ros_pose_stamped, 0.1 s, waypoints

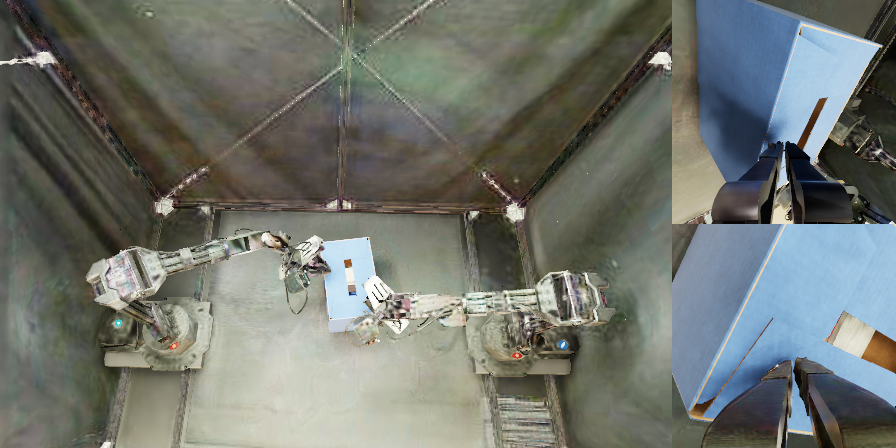R 64 -70 176, 27 43 -86, 65 58 49, 0. L 147 38 179, -14 -71 -68, 37 -68 63, 0. Camera -234 23 1239, 44 -1 -90, 2 -100 1
right_pose: {position: {x: 0.0636, y: -0.0704, z: 0.1760}, orientation: {x: 0.378, y: 0.888, z: 0.259, w: 0.043}}
right_gripper: {position: 0.0000}
left_pose: {position: {x: 0.1471, y: 0.0376, z: 0.1792}, orientation: {x: 0.906, y: 0.147, z: -0.139, w: 0.372}}
left_gripper: {position: 0.0000}

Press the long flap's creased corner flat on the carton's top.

right_pose: {position: {x: 0.0593, y: -0.0644, z: 0.1919}, orientation: {x: 0.369, y: 0.888, z: 0.273, w: 0.035}}
right_gripper: {position: 0.0009}
left_pose: {position: {x: 0.1469, y: 0.0419, z: 0.1698}, orientation: {x: 0.913, y: 0.146, z: -0.139, w: 0.355}}
